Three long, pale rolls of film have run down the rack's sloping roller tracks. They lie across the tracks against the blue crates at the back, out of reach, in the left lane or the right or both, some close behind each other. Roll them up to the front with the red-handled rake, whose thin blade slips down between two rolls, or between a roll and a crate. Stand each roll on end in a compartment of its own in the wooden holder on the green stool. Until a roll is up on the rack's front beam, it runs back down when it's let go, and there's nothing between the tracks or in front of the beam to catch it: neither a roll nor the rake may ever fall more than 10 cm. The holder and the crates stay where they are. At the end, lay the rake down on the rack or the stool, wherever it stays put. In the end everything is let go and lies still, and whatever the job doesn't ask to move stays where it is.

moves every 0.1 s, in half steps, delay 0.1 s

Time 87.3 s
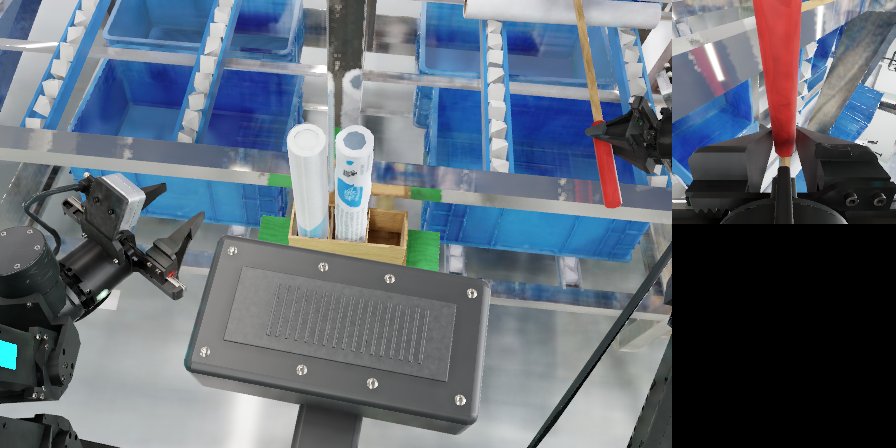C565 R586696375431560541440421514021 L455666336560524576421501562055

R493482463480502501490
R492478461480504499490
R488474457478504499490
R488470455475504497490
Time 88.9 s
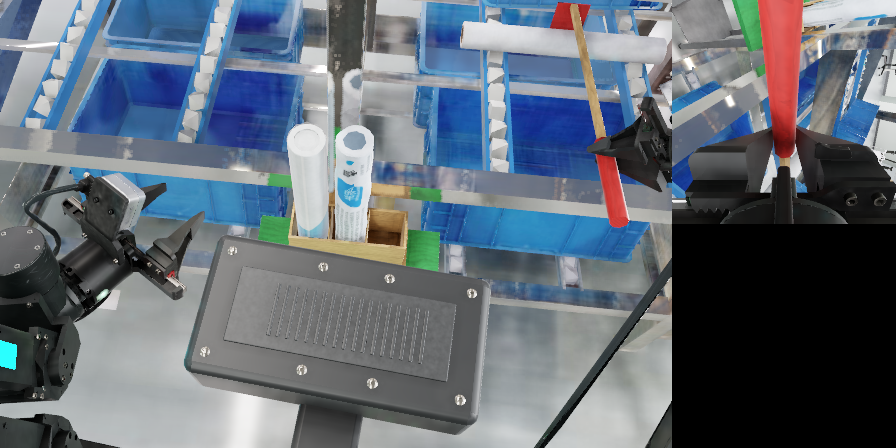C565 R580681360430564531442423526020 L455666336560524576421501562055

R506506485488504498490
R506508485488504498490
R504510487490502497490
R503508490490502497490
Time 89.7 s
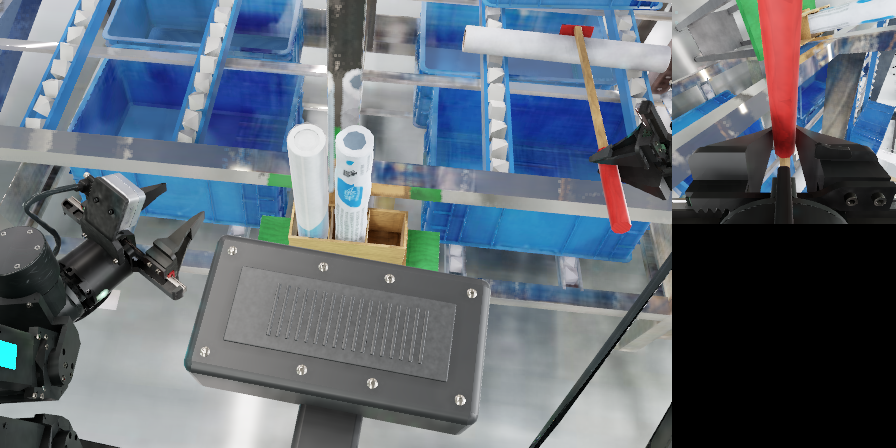C565 R581682357432568526440427534021 L455666336560524576421501561055

R499496508507498503490
R497496508507498503490
R497496507506498501490
R499496506506500501490
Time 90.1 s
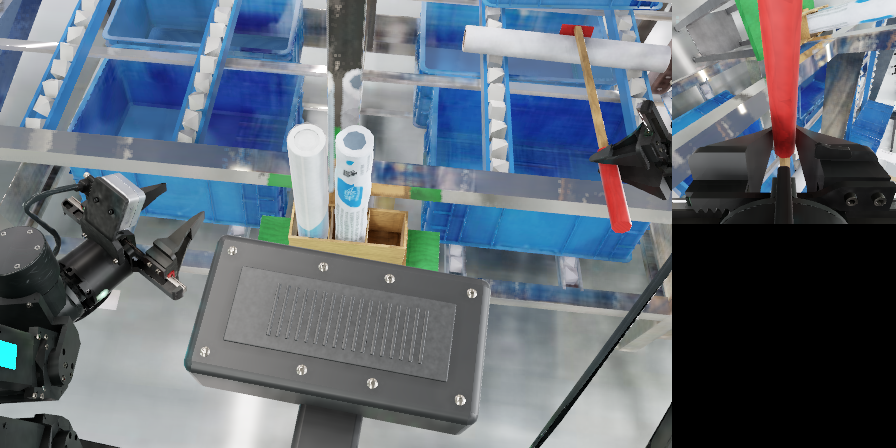C565 R581682357431567527441427534021 L455666336560524576421501561055

R499496506506500501490
R501494506
R501494504
R500494502
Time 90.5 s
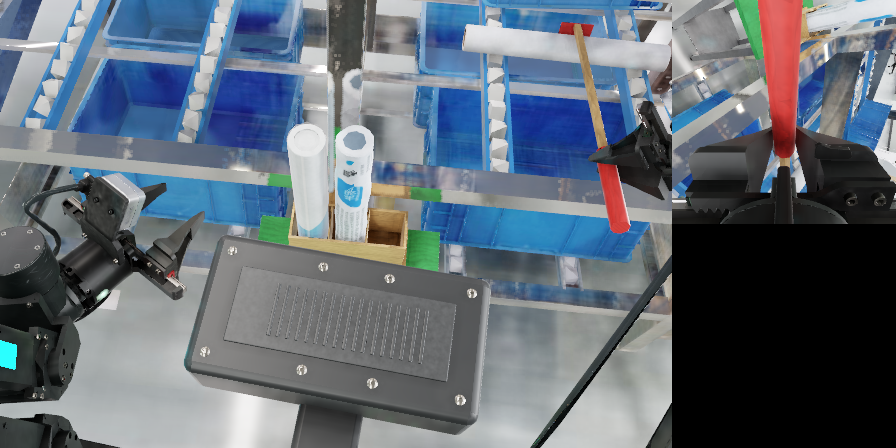C565 R581682358431567528442426533021 L455666336560524576421501561055

R500496502
hold
hold
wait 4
R498496484498498500490
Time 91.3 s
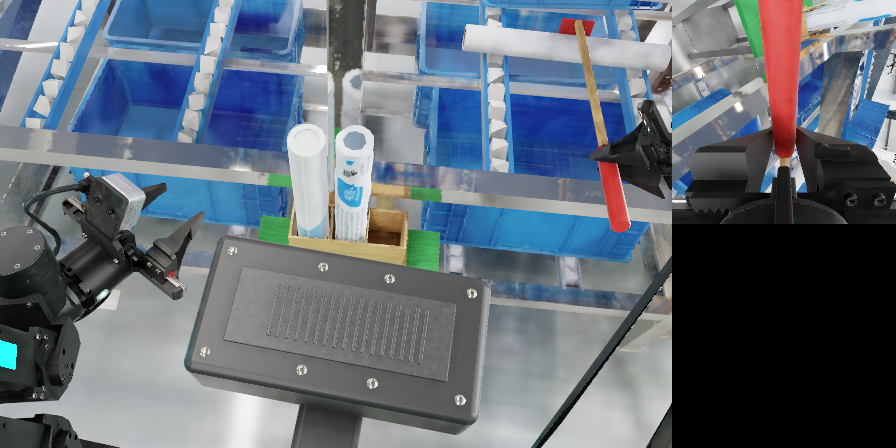C565 R581682358431566528442425532020 L455666336560524576421501561055

R495494466496498501490
R486486445492498501490
R478482432490496501490
R485488452492496501490
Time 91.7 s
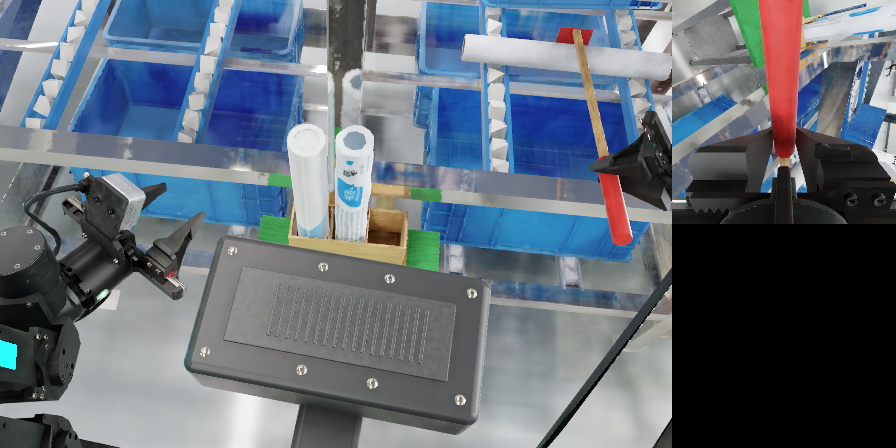C565 R578679350429566526443425533020 L455666336560524576421501561055

R493494449494494499490
R494498432494492499490
R496498444494494499490
R503498449496496499490
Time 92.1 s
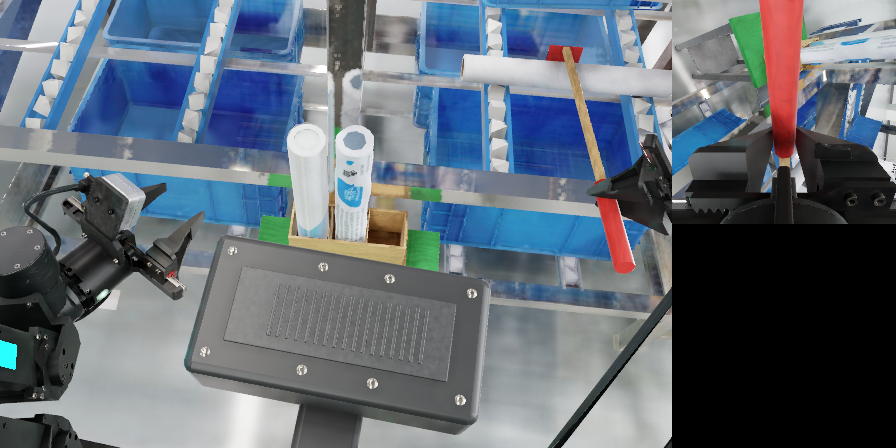C565 R576677340428565523442425532020 L455666336560524576421501561055

R505498449496496499490
R503496449496494499490
R502498459494494499490
R499500464494496499490
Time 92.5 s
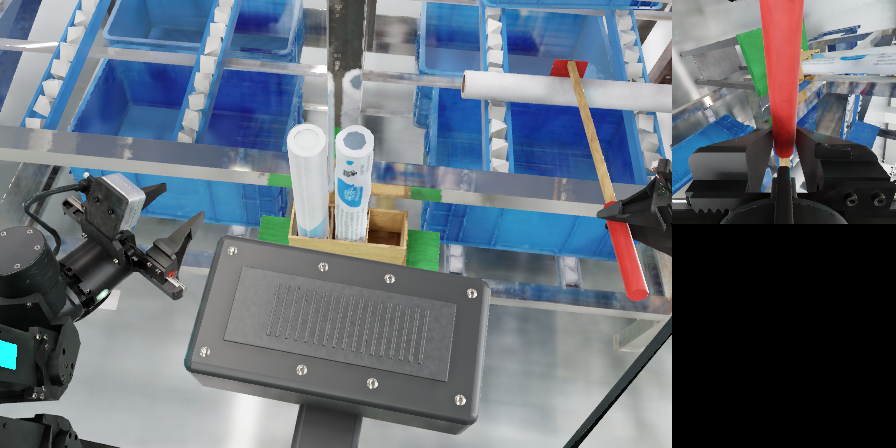C565 R578675333427565522442425530020 L455666336560524576421501561055

R497500464494498499490
R499500468494498499490
R500502474493498497490
R499502476494498499490
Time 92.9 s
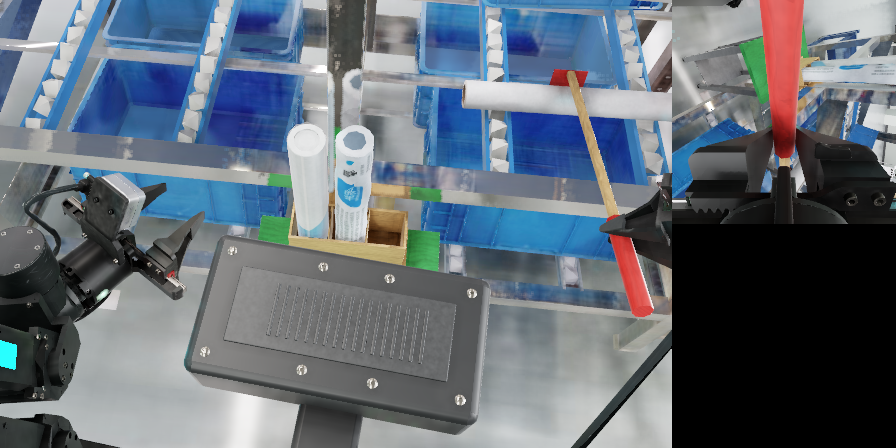C565 R577675329427565522442425530020 L455666336560524576421501561055

R498502474494498499490
R498502474494498499490
R499500478494498499490
R500502484494498499490
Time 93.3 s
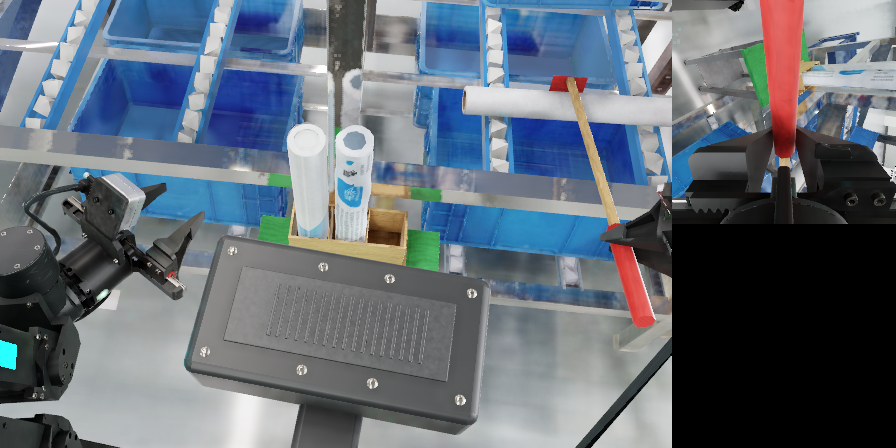C565 R577674326427565522442425530020 L455666336560524576421501561055

R500502488494498499490
R498502488494498499490
R498502488494498499490
R501502490
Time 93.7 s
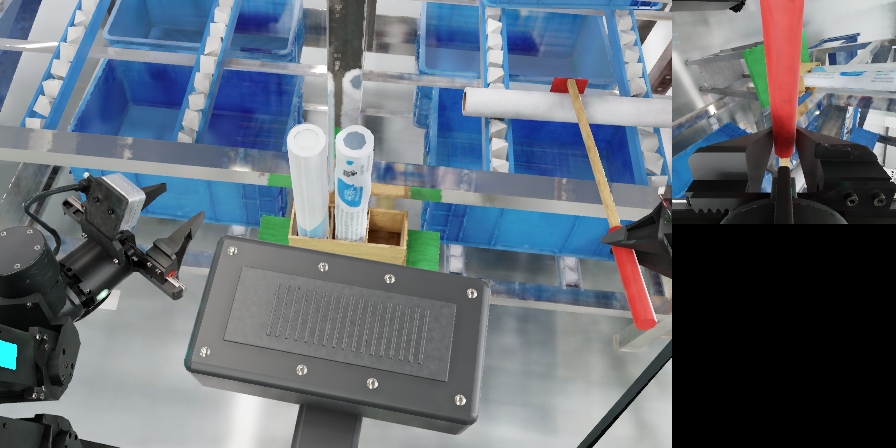C565 R577674325427566520441425531020 L455666336560524576421501561055

R499502494
hold
hold
R497498480
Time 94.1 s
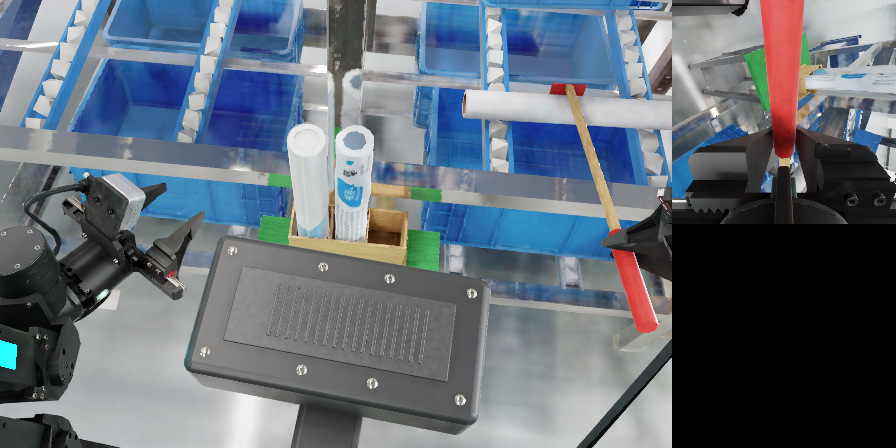C565 R577674325427566520441426531020 L455666336560524576421501561055

R497494462
R494488442498502500490
R492486430500504498490
R495490450
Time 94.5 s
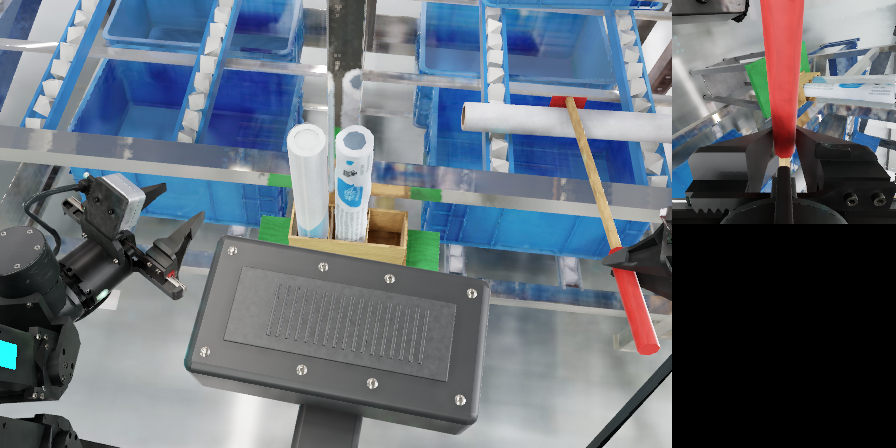C565 R575672314427566520442426533020 L455666336560524576421501561055

R493500452504502497490
R490506445506504497490
R491504453
R494506460506502497490
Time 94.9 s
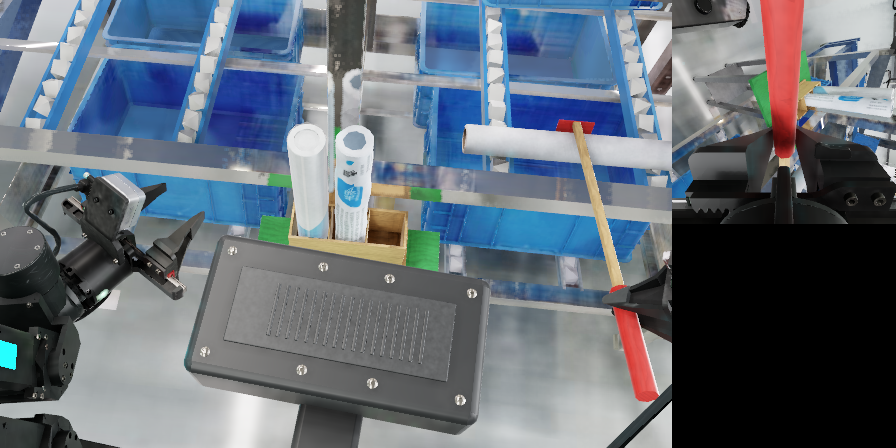C565 R573672305428566523443425533020 L455666336560524576421501561055

R494508460508500497490
R494506460508500497490
R495506466508500497490
R499504482
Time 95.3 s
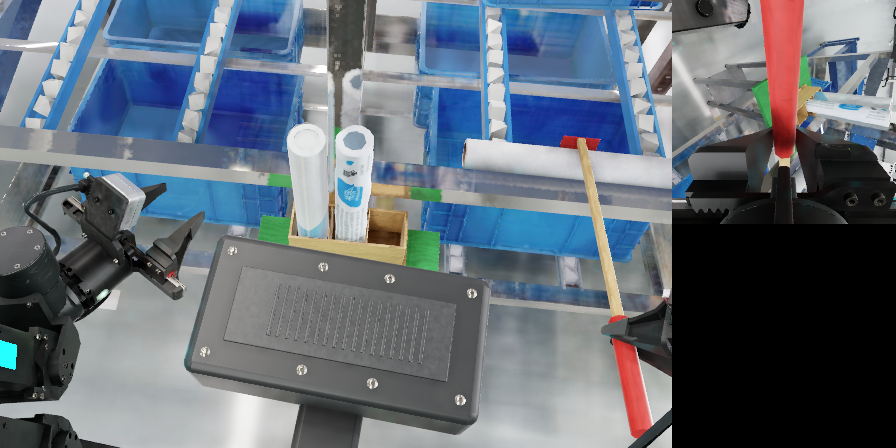C565 R572673298429565526442425531020 L455666336560524576421501561055

R500502486
R500502486
R498502484
R498500484
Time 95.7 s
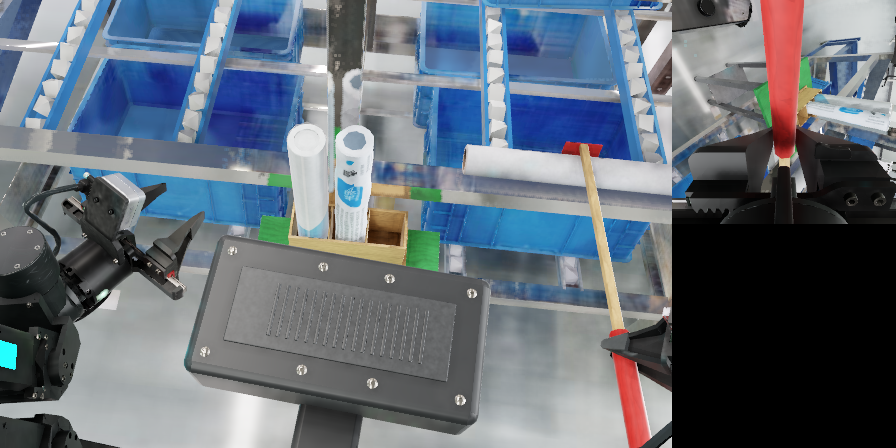C565 R571673295429565527442425530020 L455666336560524576421501561055

R498500484
R498500484
R498500488504500499490
R499500492
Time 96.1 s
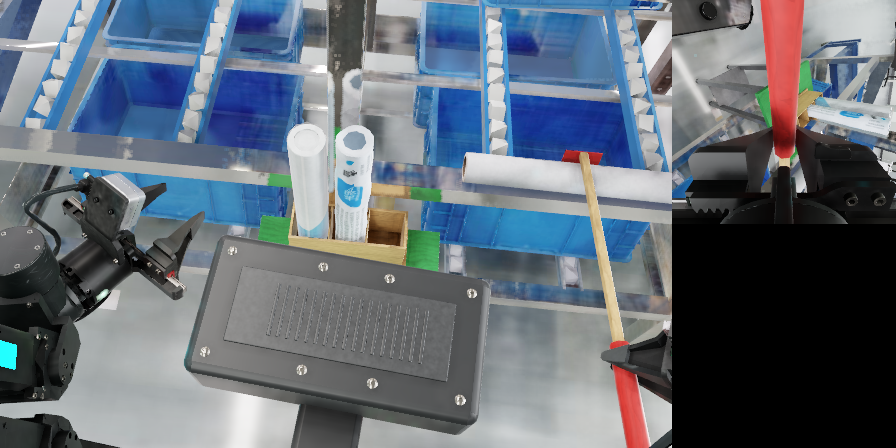C565 R571673292429566527441425530020 L455666336560524576421501561055

hold
hold
hold
hold
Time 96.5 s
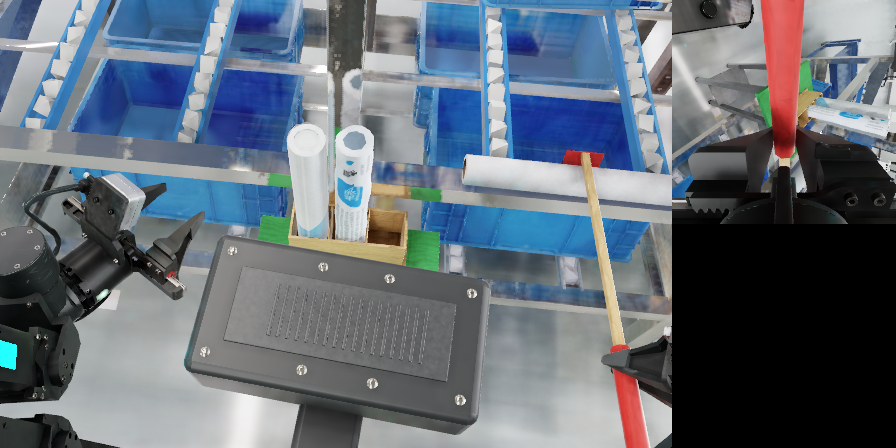C565 R571673291430566527441425529020 L455666336560524576421501561055

R501478510
R503456520
R496436539
R483430551504502497490
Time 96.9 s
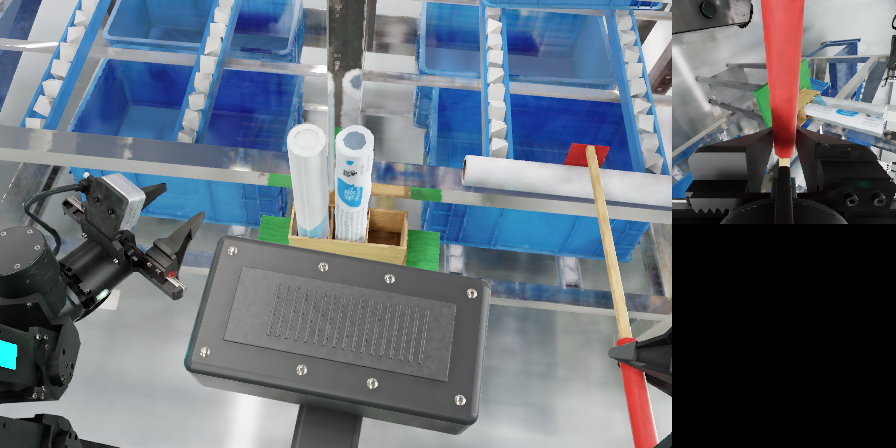C565 R571667294430567526440426529020 L455666336560524576421501561055

R469448565506506497490
R464470572507508495490
R466486574507510495490
R469496577509510495490
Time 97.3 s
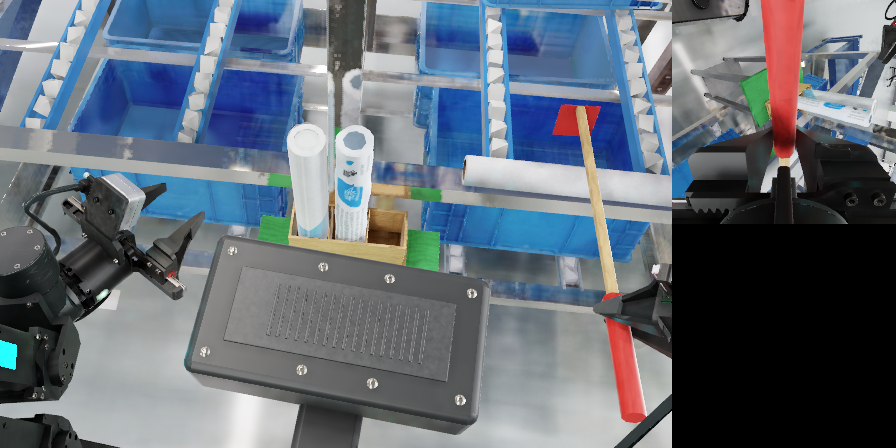C565 R564661306434569529437428530020 L455666336560524576421501561055

R465504578511510494490
R463506578511508494490
R463508578513510494490
R463514578513510494490
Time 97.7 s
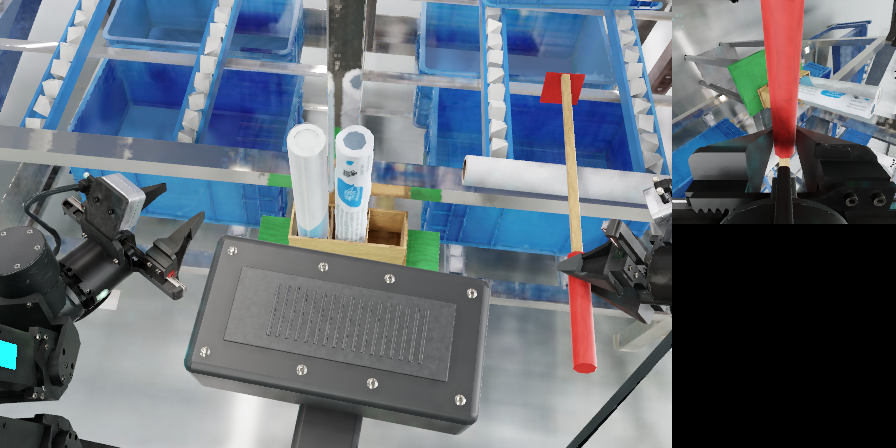C565 R556663318438571533435430530020 L455666336560524576421501561055

R462518576511510492490
R465522578513510492490
R464528574513510492490
R464528574513510492490
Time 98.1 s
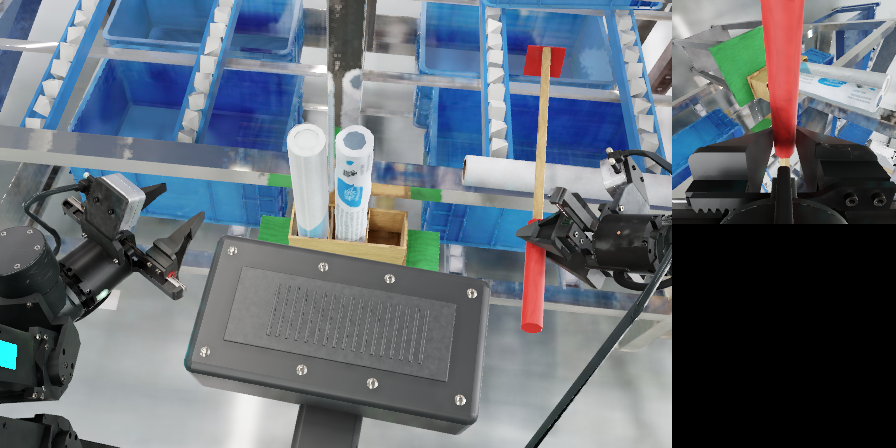C565 R548668328443572538434432530020 L455666336560524576421501561055

R464528574513512494490
R462530574513512494490
R464532572515512494490
R464534570515512494490
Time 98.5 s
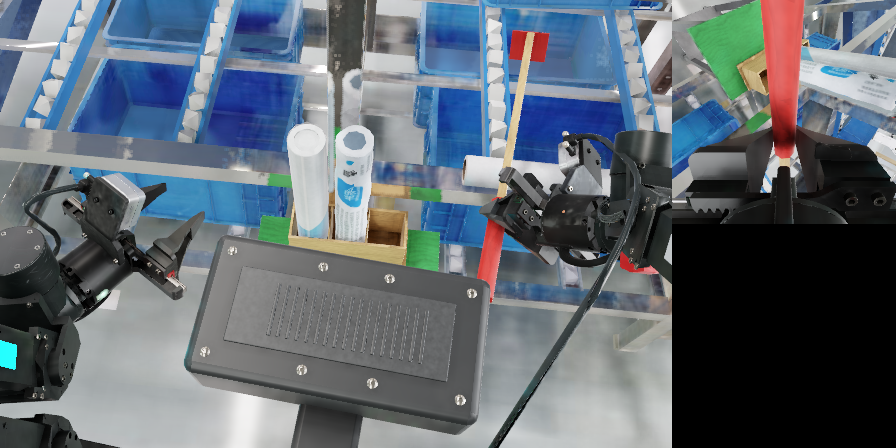C565 R541675337447573543433433531020 L455666336560524576421501561055

R464536570515512494490
R463536568516512496490
R467540565518510495490
R471540563520510495490
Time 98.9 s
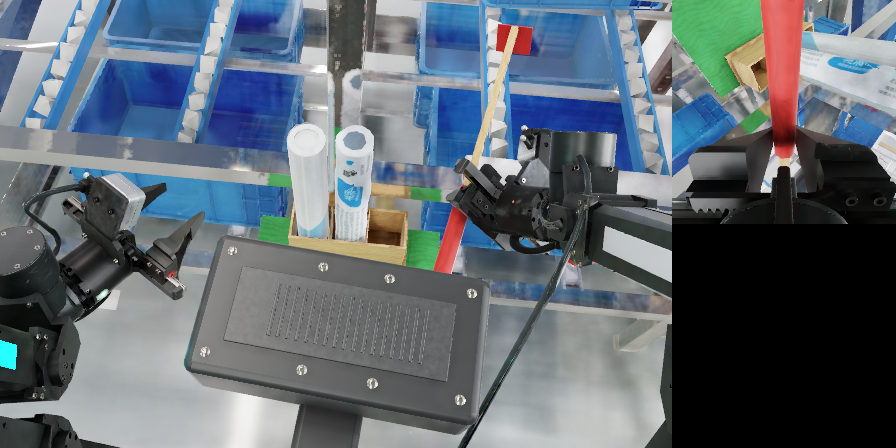C565 R534684346452573549432434532020 L455666336560524576421501561055

R474540558518510497490
R482520547516508498490
R491518536514506500490
R494520531512504500490
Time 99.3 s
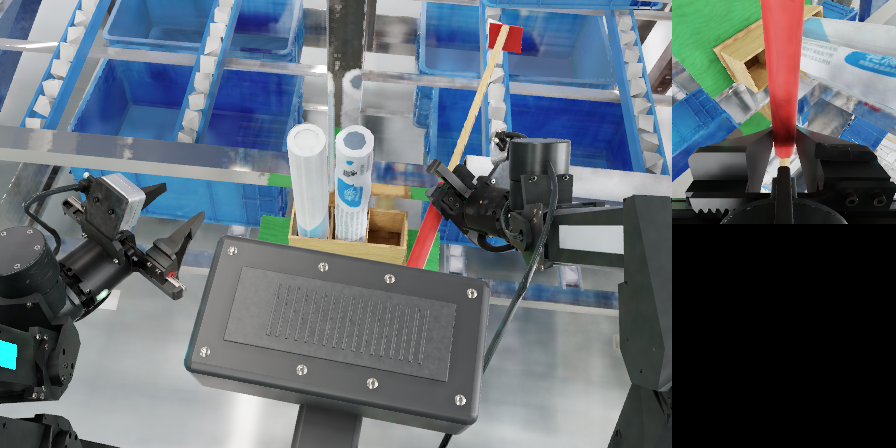C565 R530693351456572554432434532020 L455666336560524576421501561055

R494526525510504499490
R493518523510502499490
R495510523510502501490
R497508523510502501490
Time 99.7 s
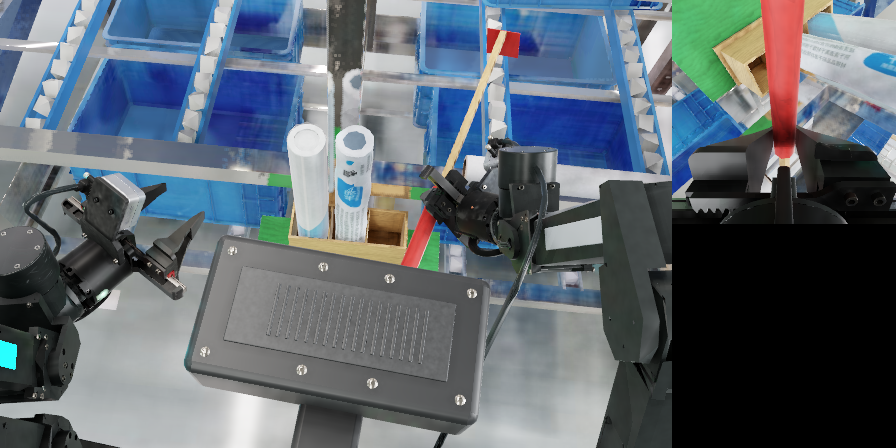C565 R529698352456572554432434533020 L455666336560524576421501561055

R497508523510502501490
R497508521510502499490
R497508521510502499490
R497506521510500499490
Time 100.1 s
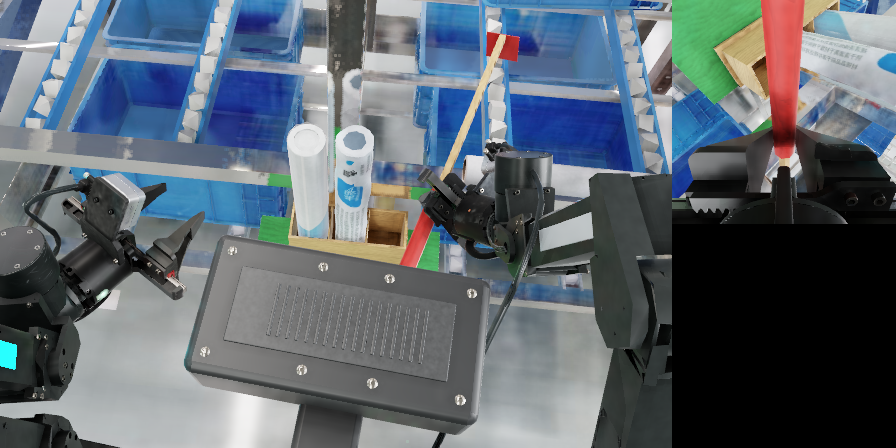C565 R529701352457572555432434533020 L455666336560524576421501561055

R497500519508500501490
R498496514508500501490
R498496512508500501490
R498496512508500501490
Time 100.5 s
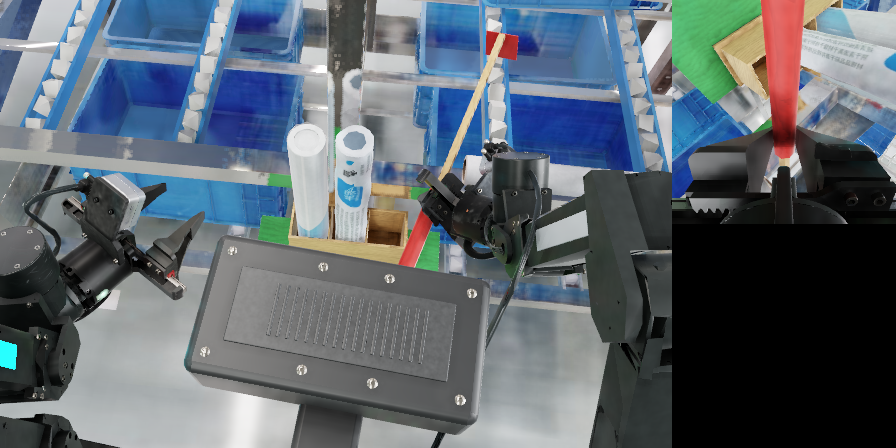C565 R529701353457571556432434532020 L455666336560524576421501561055

R498496512506500501490
R497494510
R497496507
R499498504
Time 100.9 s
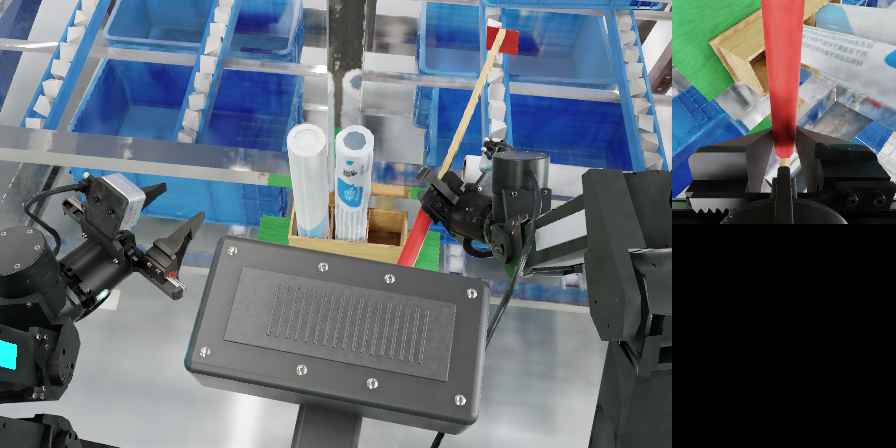C565 R529701355457570558433433531020 L455666336560524576421501561055

hold
hold
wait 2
R498506500
R498512500502500502490
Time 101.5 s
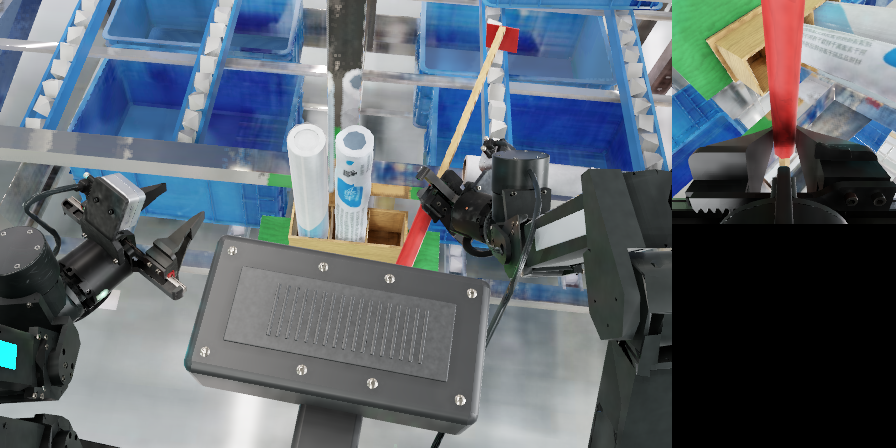C565 R529701355457569558433433530020 L455666336560524576421501561055

R498516500
R498514500504498501490
R500510500502498500524
R500504500502500500524
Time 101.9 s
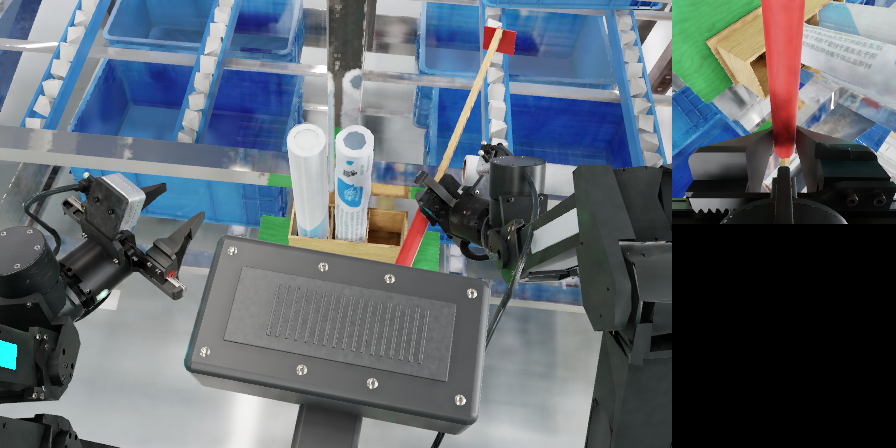C565 R528704355456568558433431529024 L455666336560524576421501561055

R502500500500500500519
R502502498
R501504496
R503504495
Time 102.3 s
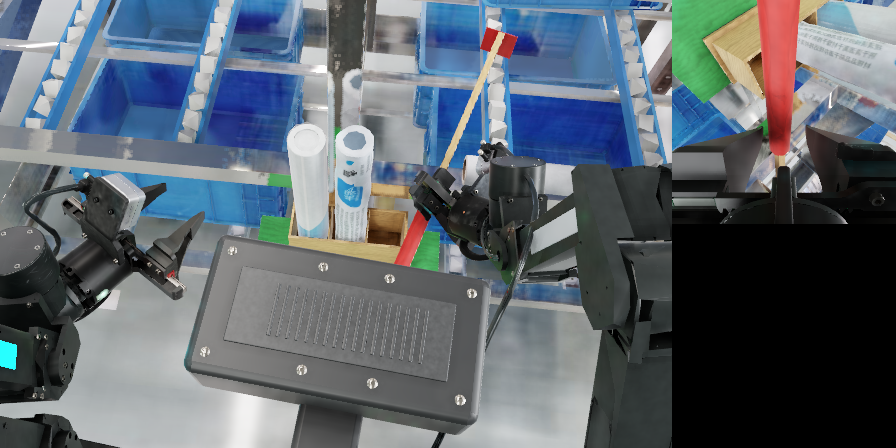C565 R528703355455567559433431528042 L455666336560524576421501561055

R503504495
R515482480
R529462462
R534444459504488487500
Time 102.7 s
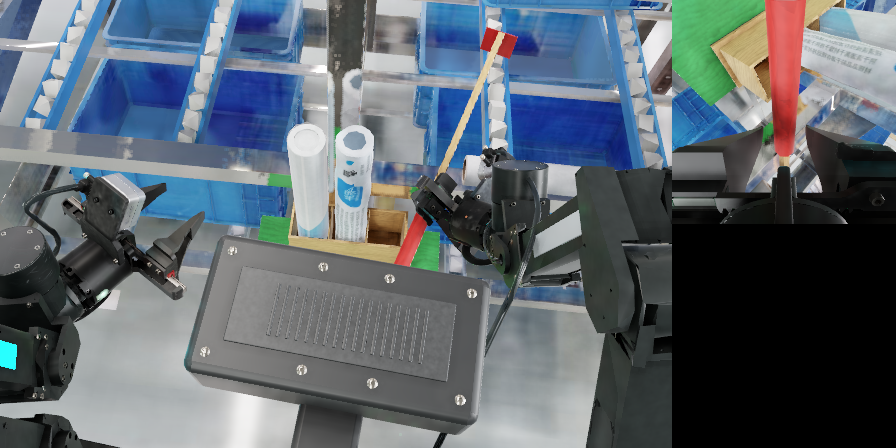C565 R530701351455569557433432530042 L455666336560524576421501561055

R537440464507478477500
R530454471506472469500
R521468477503468467500
R520478483503468465500
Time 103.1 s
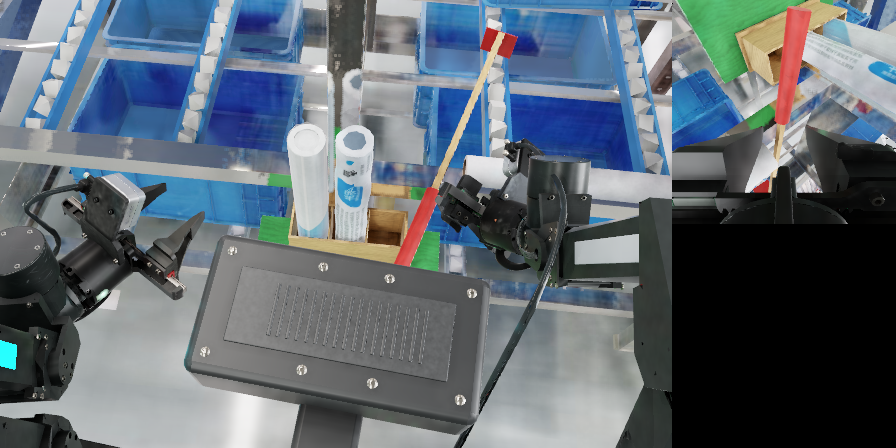C565 R536692346458573554420442517042 L455666336560524576421501561055

R521476489503468465500
R519478493503468465500
R518480495503466465500
R518482495503466465500
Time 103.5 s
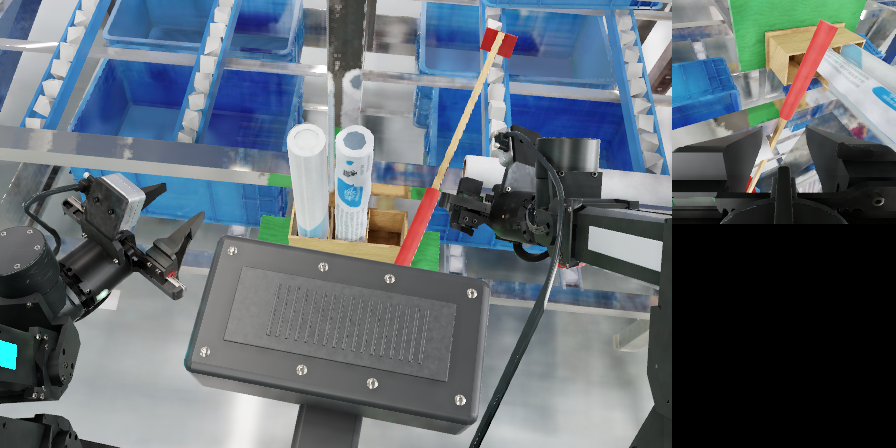C565 R540688345465581546408462496042 L455666336560524576421501561055

R518480497503466465500
R516480500503466465507
R514480500503466465507
R514482500501466465508
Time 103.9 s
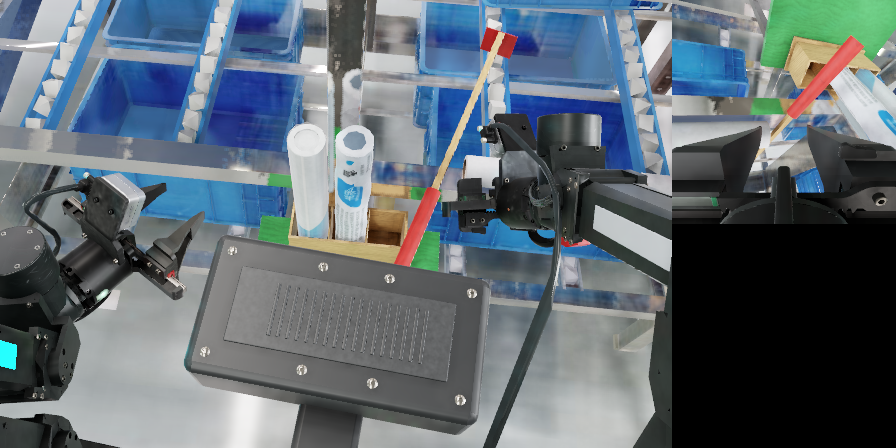C565 R542686345472587541405479478048 L455666336560524576421501561055

R514482502501466467505
R515482504499466468506
R514484502499466468500
R514488502499466466506
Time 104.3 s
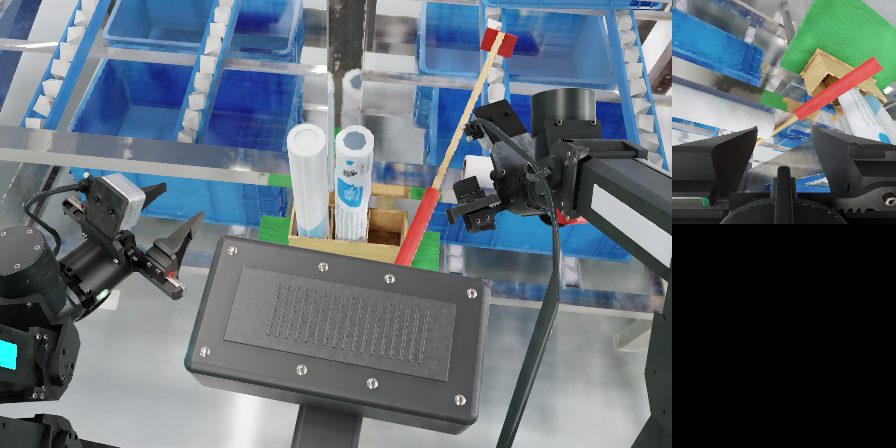C565 R545682346481591537409499458056 L455666336560524576421501561055

R514492502497466466500
R515492504495466468506
R515492504495466468500
R515492506495466468506
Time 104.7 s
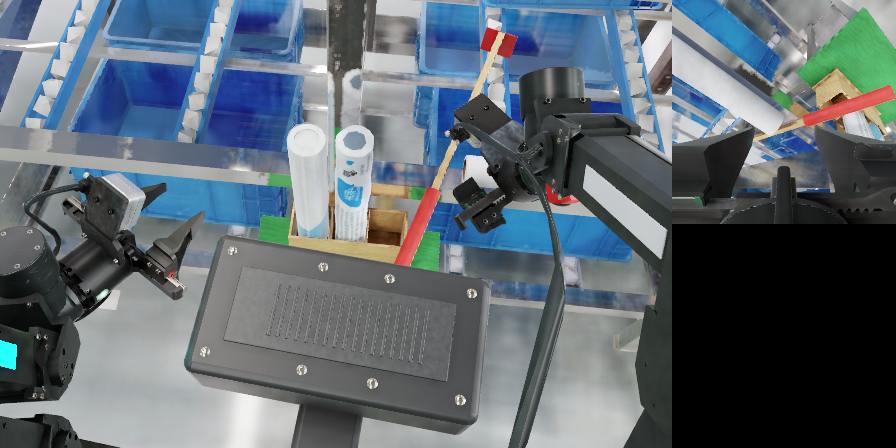C565 R548681348493594533422515440062 L455666336560524576421501561055

R515492506495466468500
R515494508495466468506
R515496508493464469500
R516498510493464469505
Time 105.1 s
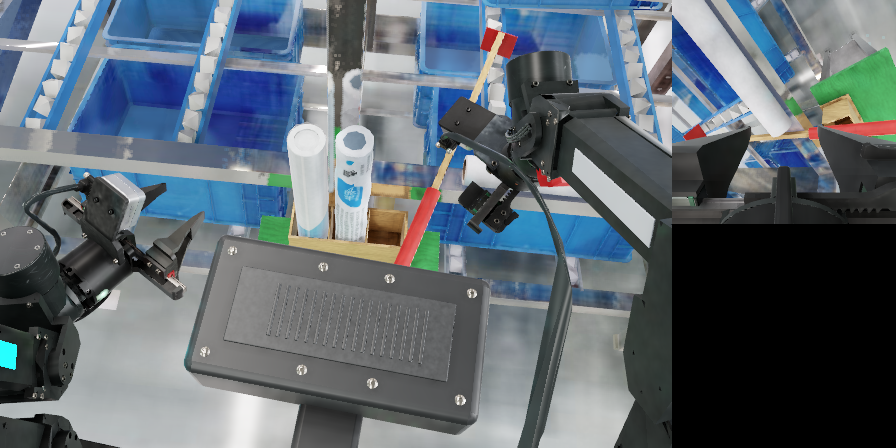C565 R551679350504595531441527424069 L455666336560524576421501561055

R518498512493466469500
R518500514491466469500
R516502516491466469500
R519510518490466469500
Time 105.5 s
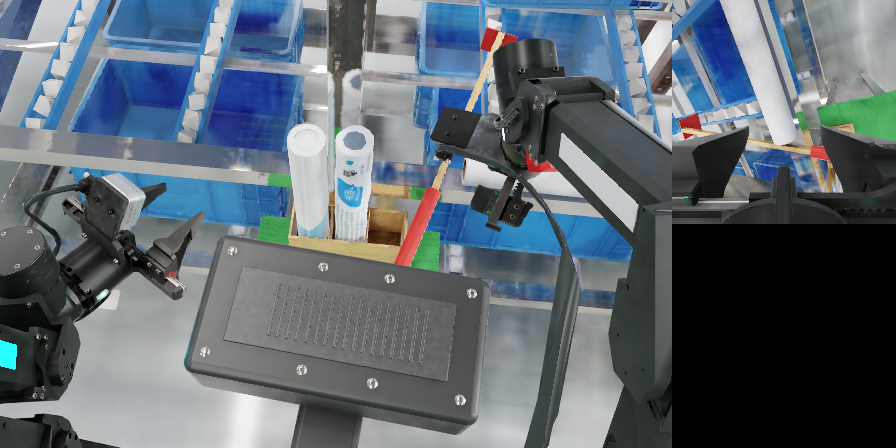C565 R554679353516594530464533413072 L455666336560524576421501561055

R521516521488466469500
R521524517491476477500
R516526512494486487500
R512524510495494495500
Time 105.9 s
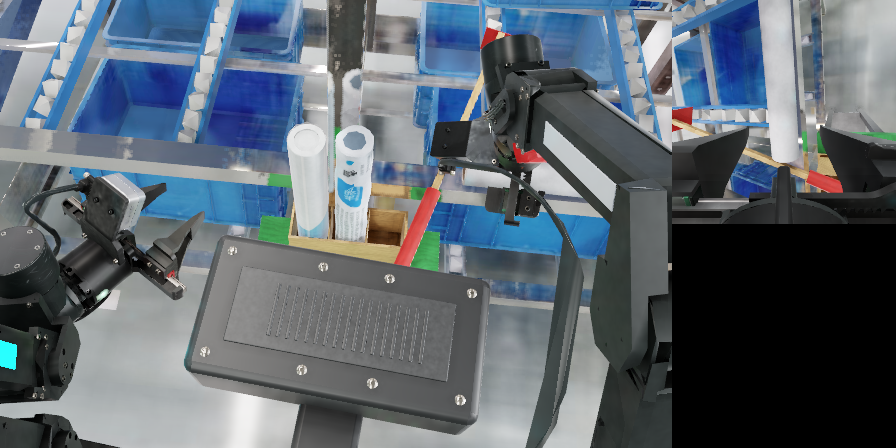C565 R558684356525593528484532407072 L455666336560524576421501561055

R510518511497496496500
R507514509
R507514507500498498500
R505514507498498498500
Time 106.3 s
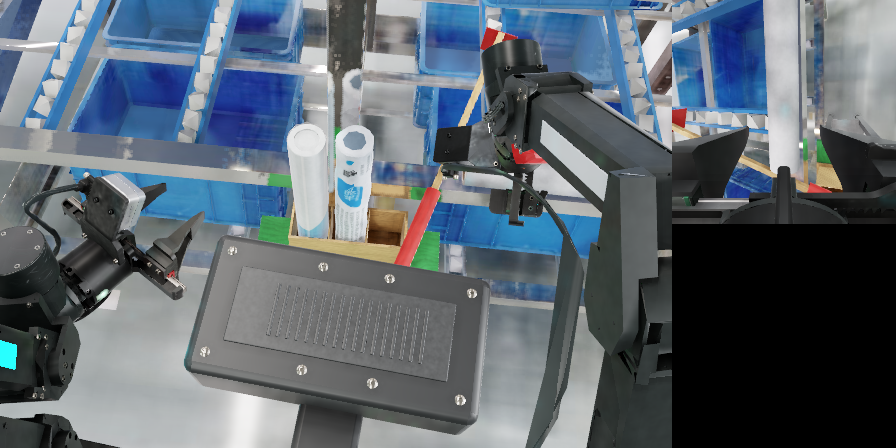C565 R559687358526593527487531406072 L455666336560524576421501561055

R507514507
R507514505497498496500
R504508501
hold
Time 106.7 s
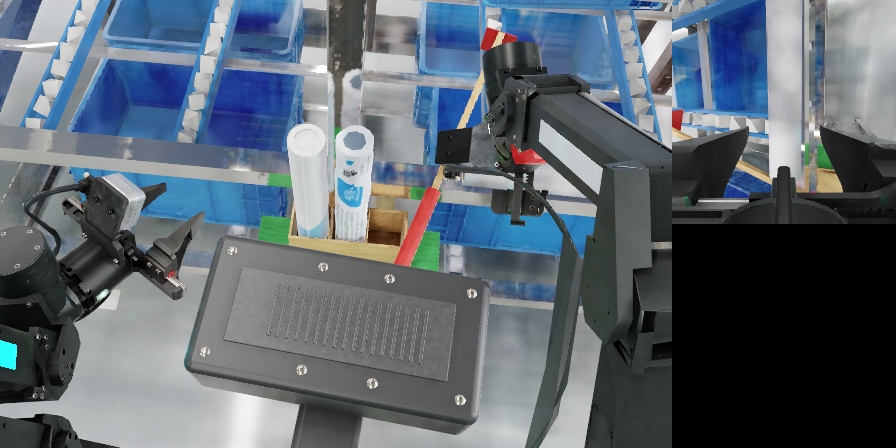C565 R560689359527592527488531406072 L455666336560524576421501561055

hold
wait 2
R505516503
R509532509
R514544510
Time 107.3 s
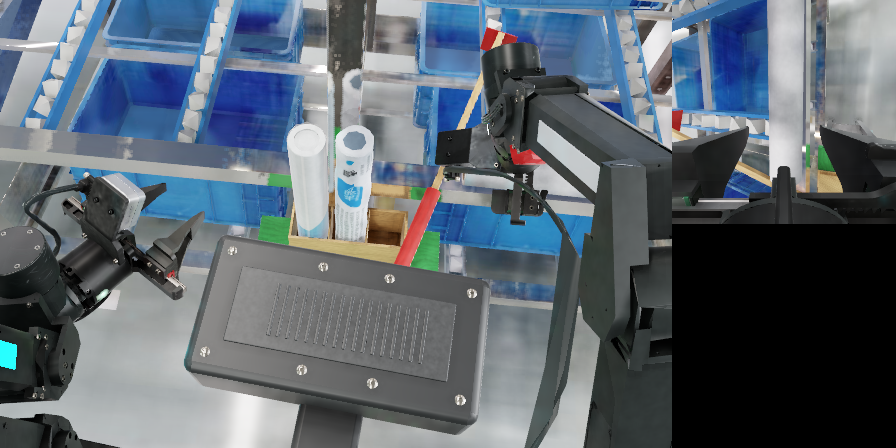C565 R560692360528592526489530405072 L455666336560524576421501561055

R514544512
R512536514
R510530513
R505516507502500502460
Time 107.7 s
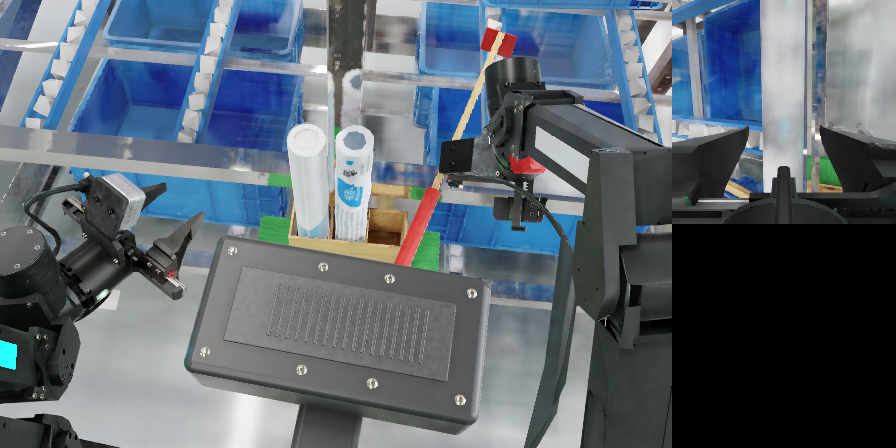C565 R564700362528592526488530405066 L455666336560524576421501561055

R499508504500500502460
R498502502500500502460
R498502498500500502460
R498502498500500502460
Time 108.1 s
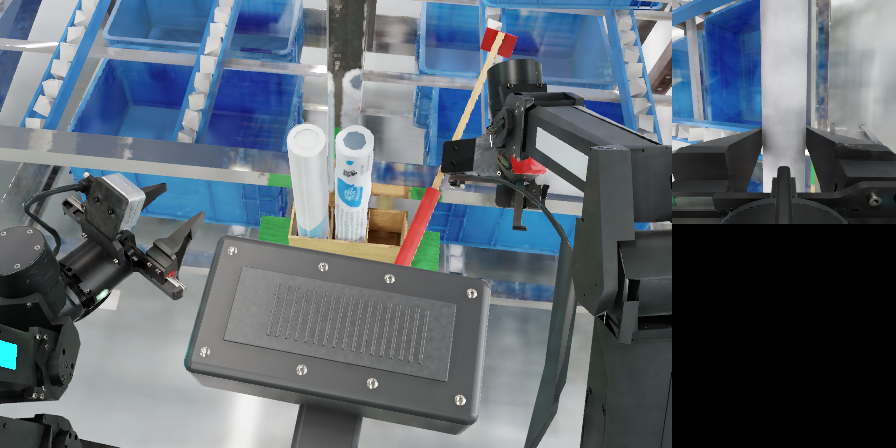C565 R564700362528592527488531406040 L455666336560524576421501561055

R498502498500500502460
R498474498
R498446498
R485414492505498509490
R478394491516500512490
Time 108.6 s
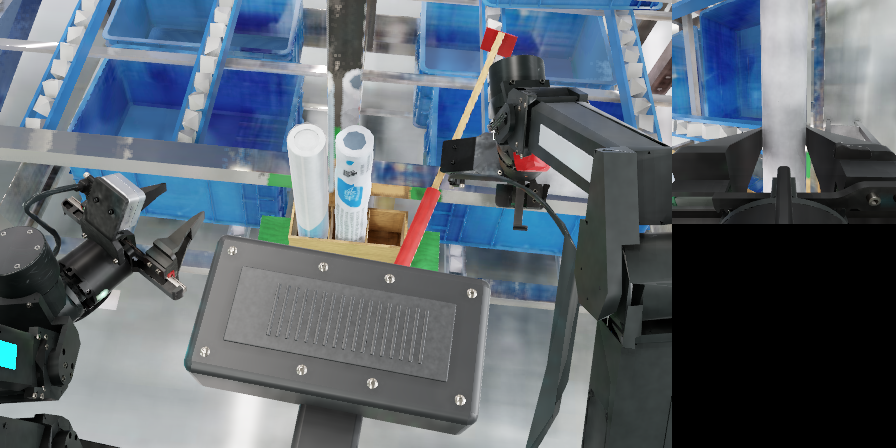C565 R562694361524594526488529405040 L455666336560524576421501561055

R461400483523500521490
R448414473526500529490
R442424476529500534490
R441424482531500536490
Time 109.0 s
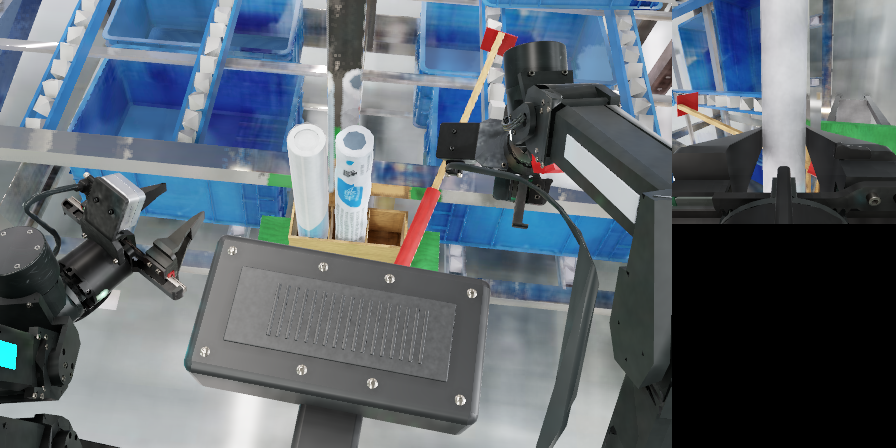C565 R553679355508592538482539410040 L455666336560524576421501561055

R444424488529502536490
R444424488528502538490
R446422490526502541490
R446422492526500541490
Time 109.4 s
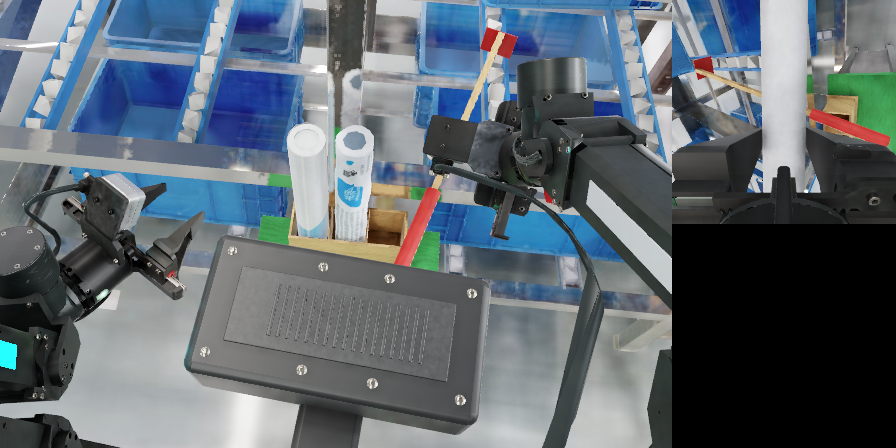C565 R543668350487585551471546416040 L455666336560524576421501561055

R447420494524500541490
R447418494522500543490
R449416495521500546490
R451418495519500546490
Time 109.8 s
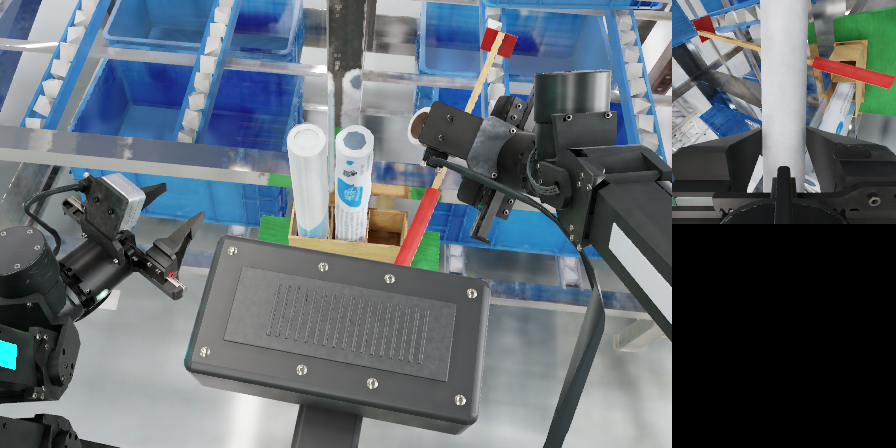C565 R533655347464571560457544421040 L455666336560524576421501561055

R453418497517500546490
R455420498515500546490
R458422500515498546490
R460422502515498546490
